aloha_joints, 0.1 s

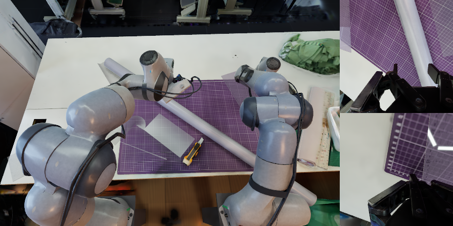R joints -1 50 -16 -91 27 163 -50, 753 -533 26, 38 -15 -91, -23 94 -25, 0. L joints -12 8 -15 -122 -15 147 -45, 551 -9 216, 17 -30 -94, -47 81 -35, 64. Camera 8 32 1056, 45 -1 -89, -3 -100 0
[-0.214, 0.143, -0.258, -2.138, -0.268, 2.561, -0.786, 0.72, -0.022, 0.875, -0.283, -1.583, 0.478, 2.838, -0.874, 0.00]

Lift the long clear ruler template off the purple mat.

[-0.214, 0.143, -0.258, -2.138, -0.268, 2.561, -0.786, 0.72, -0.040, 0.896, -0.261, -1.567, 0.488, 2.858, -0.886, 0.00]
